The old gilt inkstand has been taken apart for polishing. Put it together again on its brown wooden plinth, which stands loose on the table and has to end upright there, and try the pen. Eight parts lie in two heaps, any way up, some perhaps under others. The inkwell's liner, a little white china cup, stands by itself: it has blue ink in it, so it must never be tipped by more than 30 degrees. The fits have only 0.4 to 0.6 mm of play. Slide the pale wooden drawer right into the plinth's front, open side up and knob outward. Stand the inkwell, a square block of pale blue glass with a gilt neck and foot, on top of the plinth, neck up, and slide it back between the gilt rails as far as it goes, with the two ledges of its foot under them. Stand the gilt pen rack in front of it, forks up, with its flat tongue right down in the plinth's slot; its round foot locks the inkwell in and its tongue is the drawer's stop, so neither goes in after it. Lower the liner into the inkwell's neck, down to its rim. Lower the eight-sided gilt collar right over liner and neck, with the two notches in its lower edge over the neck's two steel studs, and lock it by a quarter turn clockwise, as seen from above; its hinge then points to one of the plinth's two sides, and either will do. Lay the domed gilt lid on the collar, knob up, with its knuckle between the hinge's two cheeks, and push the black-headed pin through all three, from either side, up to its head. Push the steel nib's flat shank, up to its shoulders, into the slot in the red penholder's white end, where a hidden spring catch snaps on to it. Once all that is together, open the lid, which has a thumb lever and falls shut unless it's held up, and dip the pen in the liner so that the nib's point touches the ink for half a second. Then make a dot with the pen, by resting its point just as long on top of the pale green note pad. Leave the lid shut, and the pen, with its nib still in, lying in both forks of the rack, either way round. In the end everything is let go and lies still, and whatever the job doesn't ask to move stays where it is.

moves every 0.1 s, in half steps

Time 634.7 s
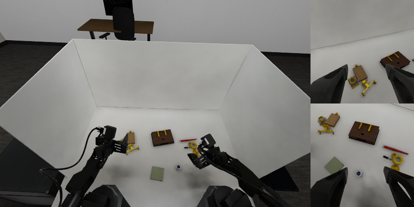C546 R558678332458571557585509551069 L463659348521540589596508474068

R505520512488508499500 L507524506484500498500
R510538522474514497500 L513548514470498496500
R513550529466520496500 L519560522460498495500
R511546534467520499500 L521556522459500497500
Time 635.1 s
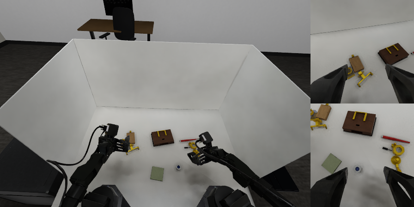C546 R560686335465580548590515541069 L465668350521556581597500475068

R509544536468518501500 L523556523460500495500
R511546536468520503500 L523554523460498493500
R510544538467522505500 L523554523460496493500
R508546538469522506500 L523554523459494492500
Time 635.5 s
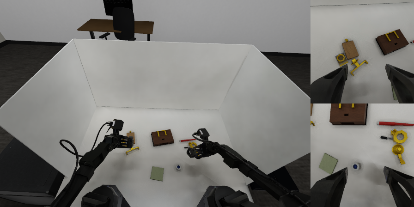C546 R563696341469589534594523525069 L468680353522574564597490479068

R507548540471520508500 L522552525461494491500
R509550540471520508500 L522554525461496491500
R511550543472524511500 L522552525462494489500
R511550543472524511500 L520552526464494488500
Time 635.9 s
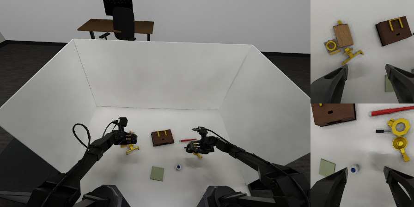C546 R565706347468593520595531506069 L472692356525587543597479486068

R504530530483514508500 L513530520477496492500
R501508519496506505500 L511526520481494493500
R497494510 L513526520482496491500
R496490507 L513528520480496490500
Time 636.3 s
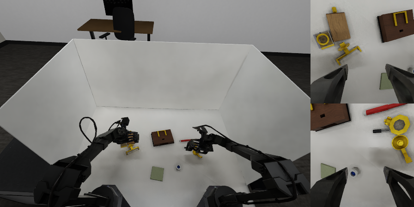C546 R566710349467593516594534499069 L474700358528591530596473493068

R498492508 L506512516490496493500
R498490508 L506506516493496494500
R498492506 L506506514493498494500
R498492506 L506508514493498496500
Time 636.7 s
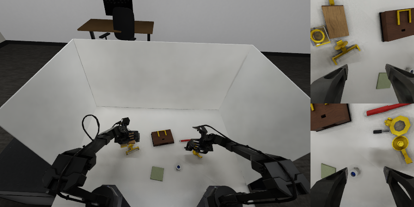C546 R566709349466593517594534499069 L475704360531592523595469498068

R499494504 L506506514493498496500
R499496502 L506502514495498495500
L504502514495498495500
L504502516495498495500
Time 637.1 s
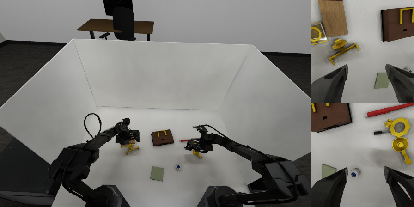C546 R566709350466593517594534500069 L476707360533593518594466502068

L502500513
L503494511
L500490508
L502488509
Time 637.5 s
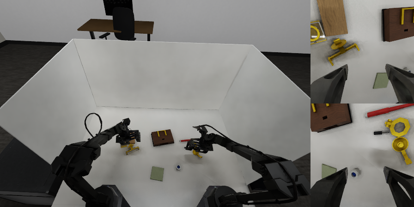C546 R566709350466593517594534500069 L477708361534593516594466503068

L501488511
L499488510
L500488508
L500488506
L500490506
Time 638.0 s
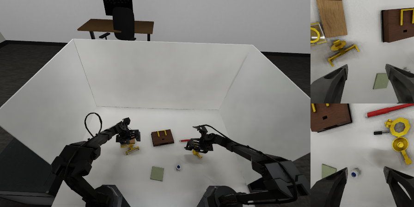C546 R566709350466593517594534500069 L477707362534593517594465502068

L501492504
L499496502
hold
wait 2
L491510524490498507500
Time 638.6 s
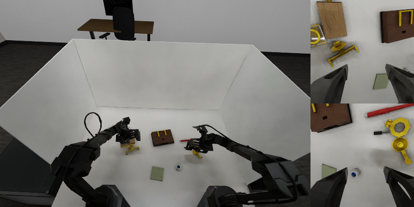C546 R566709350466593518594534500069 L476706363533593517594466502068

L479522550479498517500
L478530550476498518500
L475534551474498520500
L473538557473498521500
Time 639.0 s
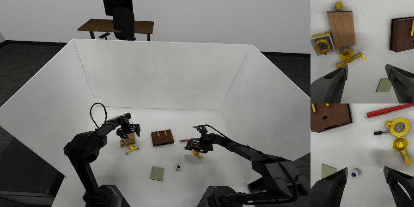C546 R566709350466593518594534500069 L473710372524597505597476508068

L476534549476498518500
L475532551476498518500
L473534559473496521500
L476530549476496518500
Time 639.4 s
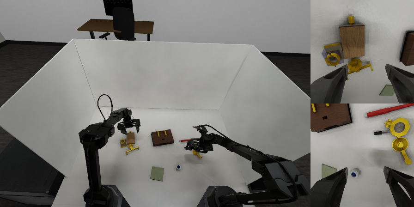C546 R566709350466593518594534500069 L469716382513599491599488512068

L476528549476496518500
L475528551476496518500
L478526548479496517500
L482516532486496513500
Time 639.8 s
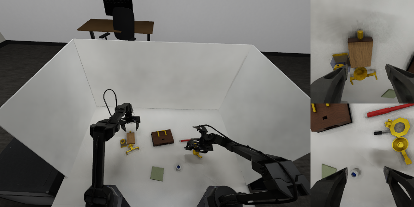C546 R566709350466592518594534500069 L465720391504597478599499514068

L489520518491498510500
L491524508494498507500
L493526504495498505500
L496522501495498505500
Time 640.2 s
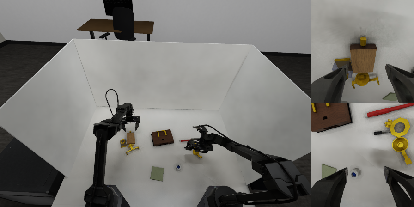C546 R566709350466592518594534500069 L464725393501597474599503514068

L495518503496498505500
L495516503
L496514501
L496516501497498503500
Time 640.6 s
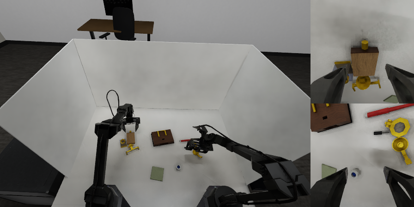C546 R566709350466593518594534500069 L463728393500596473599504514068

L496514501
L498506501
hold
hold
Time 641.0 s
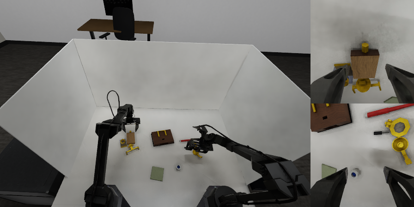C546 R566709350466593518594534500069 L463729393500596472599504514068

hold
hold
hold
hold
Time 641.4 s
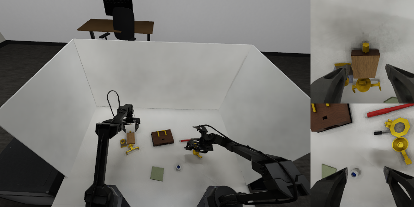C546 R566709350466593518594534500069 L463729393499596472599505515068

hold
hold
L499514496501498502500
L498526493
L499534487501500504500
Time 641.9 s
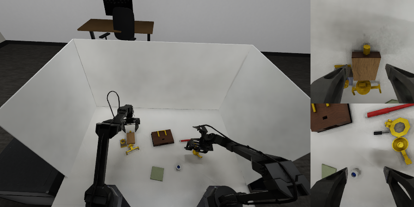C546 R566709350466593518594534500069 L462731393498596473598506516068

L500528485
L502526486
L502522486
L502524484
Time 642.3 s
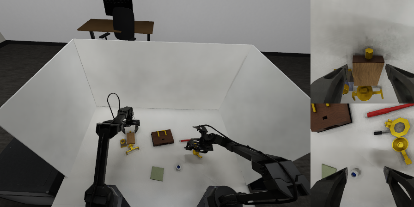C546 R566709350466593518594534500069 L462734393497596474598507517068

L504522487
L502522486
L504520487
L503514488
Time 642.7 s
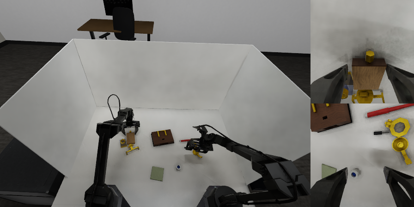C546 R566709350466593518594534500069 L462737392497596474598507516068

L505508489
L505506491
L505506489
L502504492
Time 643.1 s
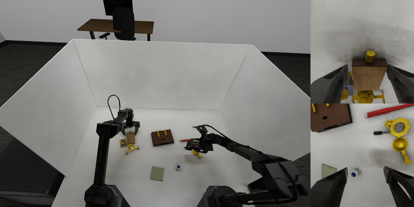C546 R566709350466593518594534500069 L462737391497596473598507516068

L504502495
L504502499
L504500499
L504500499
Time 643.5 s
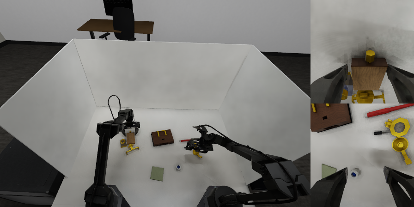C546 R566709350466593518594534500069 L462738391497596473598507516068

hold
hold
hold
hold
L500500500500500500478
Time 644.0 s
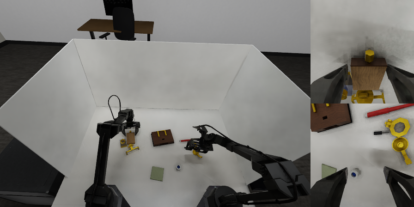C546 R566709350466593518594534500069 L462738391497596473598507516064

L498500501500498500478
L500500500500500500488
L500500500500500500488
L500500500500500500488
L500474500
L499450502
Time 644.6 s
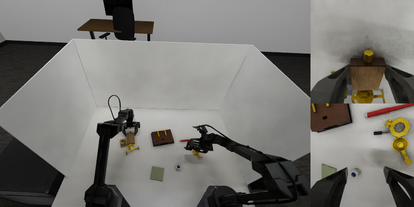C546 R566709350466593518594534500069 L462737390497596472598508516059

L499428502
L502412507
L502434509506500500490
L501460511506500500490
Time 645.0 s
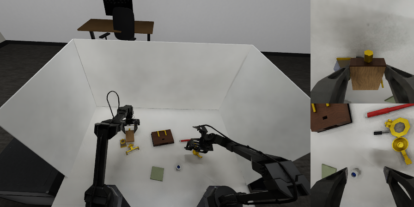C546 R566709350466593518594534500069 L462728390497596471598508516059

L502478509
L502482509
L502482509
L502482509
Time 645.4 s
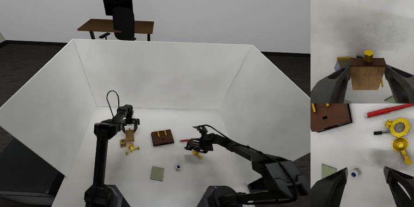C546 R566709350466593518594534500069 L462727390497596472598508516059

L502486507
L500492506
L501496504
L501496504
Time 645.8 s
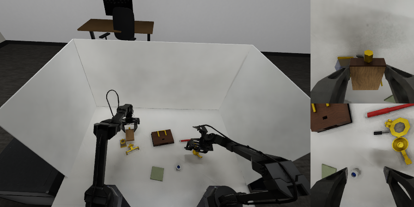C546 R566709350466593518594534500069 L462726391497596473598508516059

hold
hold
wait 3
L509496492502500515490
L516490486503500532490
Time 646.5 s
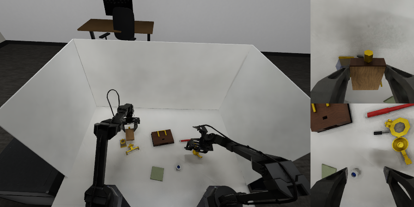C546 R566709350466593518594534500069 L462724391492596474598513518059

L526486480505504541490
L527488477504506543490
L521490477508504544490
L517488478511504543490
